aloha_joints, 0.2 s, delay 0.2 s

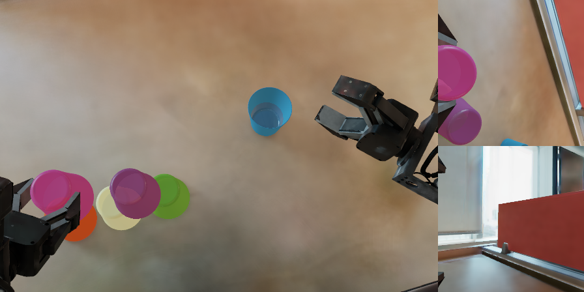R joints 30 -35 -4 -124 -119 29 4, 356 -141 266, 70 71 0, 0 0 -100, 100. L joints 49 58 32 -149 62 47 8, 318 253 218, 63 -35 -70, -50 -87 -1, 60. Camera 158 53 869, 26 -6 -96, -24 -97 0
[0.862, 1.010, 0.556, -2.596, 1.086, 0.820, 0.140, 0.57, 0.530, -0.603, -0.064, -2.173, -2.073, 0.499, 0.065, 0.94]

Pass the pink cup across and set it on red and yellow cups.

[0.837, 1.031, 0.355, -2.516, 0.967, 0.706, 0.147, 0.46, 0.530, -0.603, -0.063, -2.172, -2.073, 0.499, 0.065, 0.93]
